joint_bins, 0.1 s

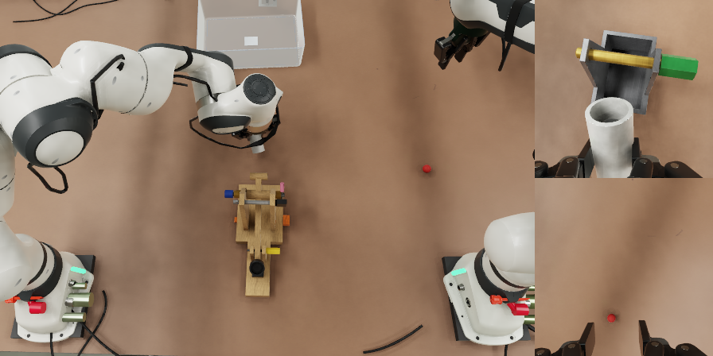R joints 4 -16 8 -130 2 113 -14, 445 -431 332, 0 -1 -100, 44 -90 1, 44. L joints -48 32 -7 -111 31 142 -93, 407 36 58, 22 6 -97, 29 -96 0, 36. Camera -239 -15 1154, 42 1 -91, 0 -100 -1

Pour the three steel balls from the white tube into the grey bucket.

128 128 128 128 128 128 128 128 128 128 128 128 128 128 128 0
